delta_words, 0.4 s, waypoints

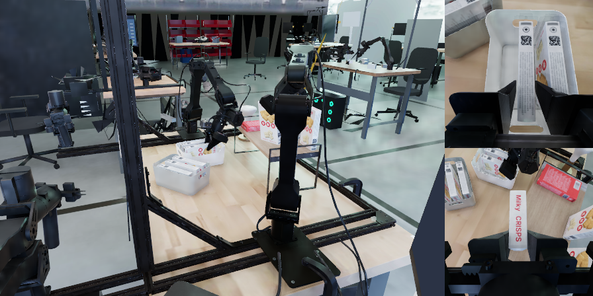R 177 271 997, -30 78 55, 74 -17 65, 21. L -68 505 1238, -46 87 -21, -41 0 91, 31. Camera 572, 0 38 93, 100 0 0

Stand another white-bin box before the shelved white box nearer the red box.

R right 90 down 5 away 16 tipnear 4 cw 23 tipleft 8 close 5 L down 4 near 1 close 17
